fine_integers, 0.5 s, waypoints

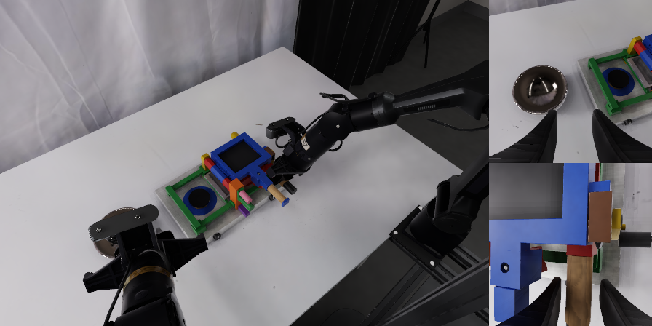R 298 -105 75, 30 30 -91, 3 -95 -30, 33. L 259 224 227, 75 -19 -63, -27 -96 -3, 30. Camera 0 227 697, 49 -37 -79, -60 -80 0
29759,-10461,7526,-28016,283,-4296,3322,25916,22431,22672,27285,-3934,12978,2963

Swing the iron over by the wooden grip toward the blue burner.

29647,-10274,7423,-27982,280,-4296,3160,25920,22445,22654,27290,-3936,12969,2972
